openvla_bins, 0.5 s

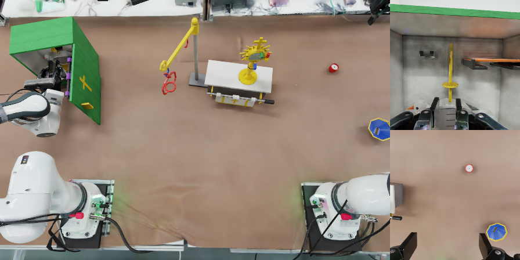R 623 -348 771, -2 41 91, 100 6 0, 85. L -649 -308 1081, -9 -95 31, 99 -10 -1, 24. Camera 1051, -2 -32 -95

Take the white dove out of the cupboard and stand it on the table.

128 128 128 128 128 128 255 128 128 128 128 128 128 73
